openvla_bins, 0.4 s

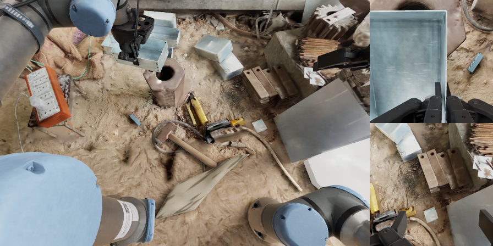R 367 -138 425, 1 -9 100, 100 0 -1, 87. L -182 -230 640, 2 40 92, -28 88 -38, 4. Camera 761, -2 -40 -92

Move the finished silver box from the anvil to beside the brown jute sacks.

128 128 128 128 128 128 254 51 123 152 128 128 128 0
